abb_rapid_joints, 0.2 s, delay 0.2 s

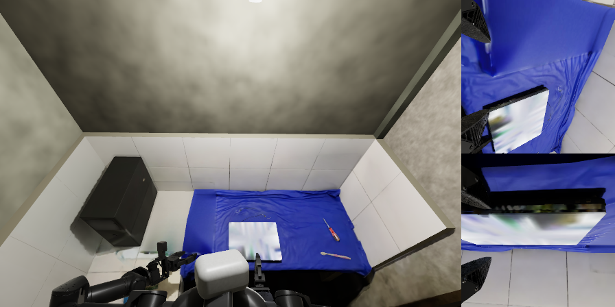R joints -1 -46 76 -118 27 67 -42, 333 -197 62, 96 0 -27, 27 0 96, 71. L joints 1 92 -53 -132 94 -12 5, 330 192 149, 58 -58 -58, -27 -80 53, 92. Camera -45 -29 1367, 70 0 -72, 1 -100 1
T_ROB_R: MoveAbsJ [-1.4,-46.2,76.2,-117.6,26.9,67.4,-42.2], vmax, fine, tool0;
T_ROB_R: g_MoveTo 70.5;
T_ROB_L: MoveAbsJ [0.5,91.6,-52.9,-132.0,93.8,-11.5,4.6], vmax, fine, tool0;
T_ROB_L: g_MoveTo 92.4;

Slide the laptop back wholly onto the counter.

T_ROB_R: MoveAbsJ [1.0,-46.9,76.3,-119.0,27.3,68.3,-44.5], vmax, fine, tool0;
T_ROB_R: g_MoveTo 70.3;
